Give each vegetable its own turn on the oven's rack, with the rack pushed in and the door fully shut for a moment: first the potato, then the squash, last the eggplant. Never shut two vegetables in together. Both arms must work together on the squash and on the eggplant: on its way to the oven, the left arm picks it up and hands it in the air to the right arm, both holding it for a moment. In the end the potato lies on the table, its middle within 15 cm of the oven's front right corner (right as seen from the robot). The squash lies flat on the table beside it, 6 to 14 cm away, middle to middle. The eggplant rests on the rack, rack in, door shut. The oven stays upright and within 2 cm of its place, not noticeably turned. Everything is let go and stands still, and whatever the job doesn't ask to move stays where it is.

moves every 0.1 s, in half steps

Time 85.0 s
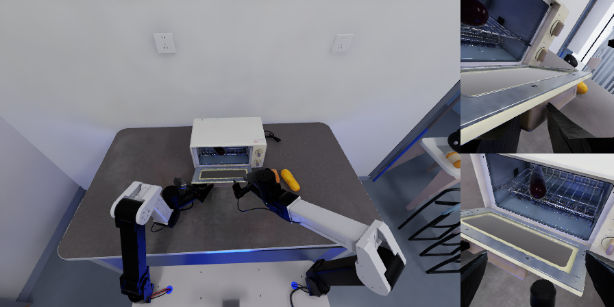C549 R514666363456546577587500550093 L479690367582507557553451430023

hold
hold
R502496498
L498502502
hold
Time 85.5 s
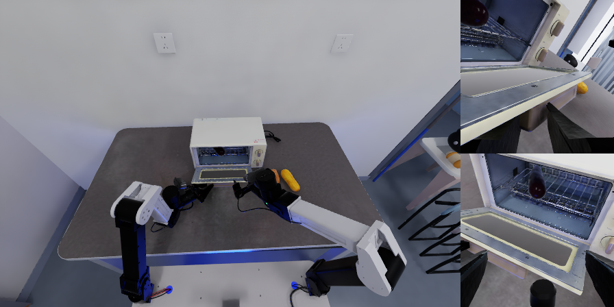C549 R514666363456546577587500549093 L479690367582507557553451430023

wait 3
L498502502
hold
L498494506490498493490
L498484508485498489490
L497470514471496478490
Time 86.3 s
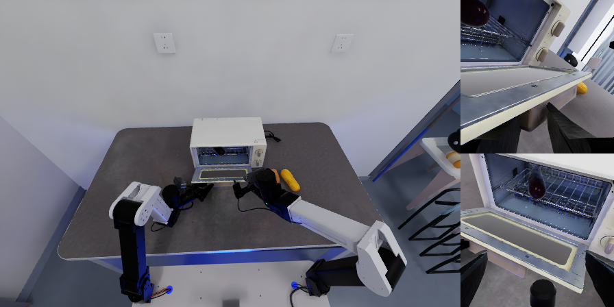C549 R514666363456546577587500549093 L479689368582508557552449432023

L497456520462494468490
L496442532452490457490
L496434540449488453490
L495434548449488453490
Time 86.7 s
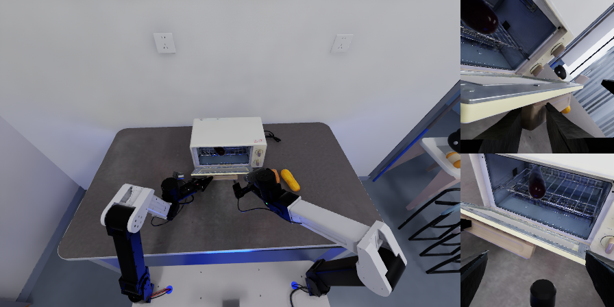C549 R514666363456546577587500549093 L479680373581507558543426448021

L495438552449488453490
L495446556451490455490
L495452556452492457489
L495460556454494457489
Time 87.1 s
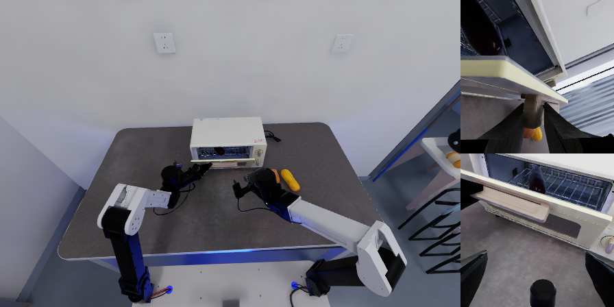C549 R514666363456546577587500549093 L478671383578504562527408472017

L497466556456496457490
L497472556458498460517
L497478554462498462518
L500482540470502468514
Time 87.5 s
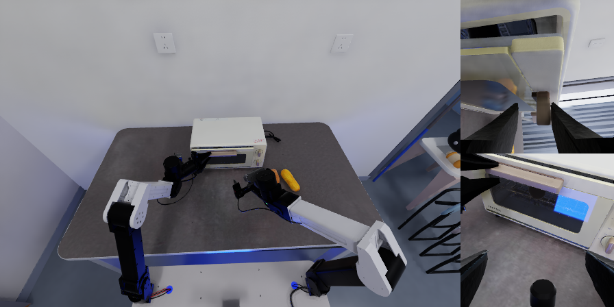C549 R514666363456546577587500549093 L477669395575504566510401495031

L504476528480504471500
L488478493489508479500
L472480466495508486500
L452480431499510488521
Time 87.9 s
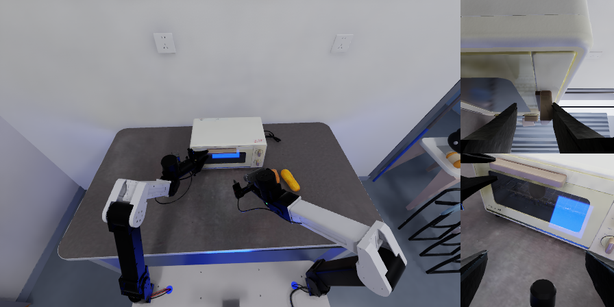C549 R514666363456546577587500549093 L472669394573505568504400503037

L445480411501510490521
L455472403505512490540
L472458402511514489529
L485460421511514491529
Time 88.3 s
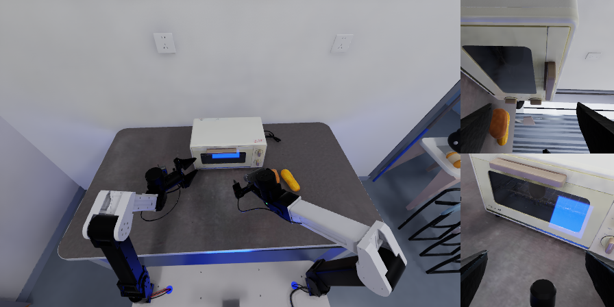C549 R514666363456546577587500549093 L461670380572506569503400505082

L491464439509514490515
L502466462509514490508
L509468477509514490500
L513466485507512490500
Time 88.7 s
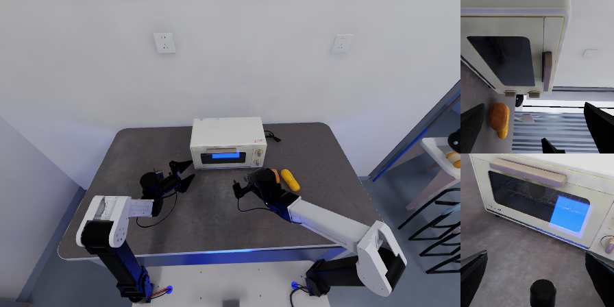C549 R514666363456546577587500549093 L459670375572505569503400504092

L513468485506512492500
L513470485506512492500
L513470485506512492500
L511476489504510494500
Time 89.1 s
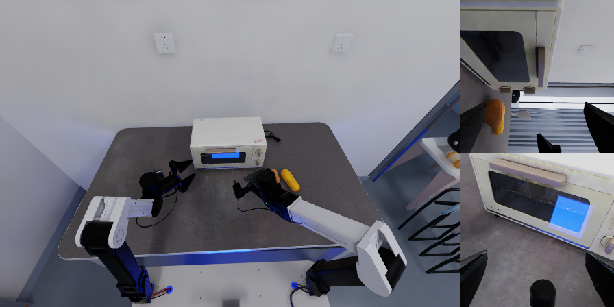C549 R514666363456546577587500549093 L460667374575502567501400503092

L506484492504506496500
L502492496
L502494498
hold
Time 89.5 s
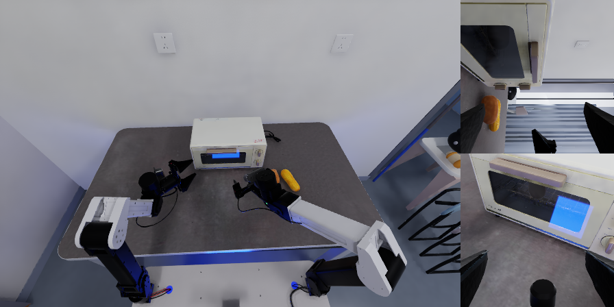C549 R514666363456546577587500549093 L461666374576500565499400501092

hold
hold
hold
hold
